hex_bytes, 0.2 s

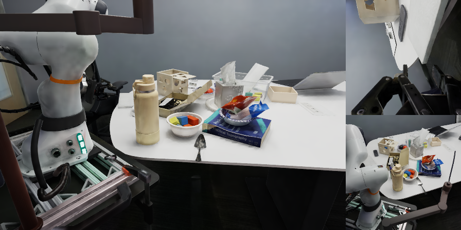R -363 402 1286, 78 28 56, -30 95 -7, 46. Camera 442, 0 40 92, 100 0 0

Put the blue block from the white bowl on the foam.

9307018156EB83A81E7B3
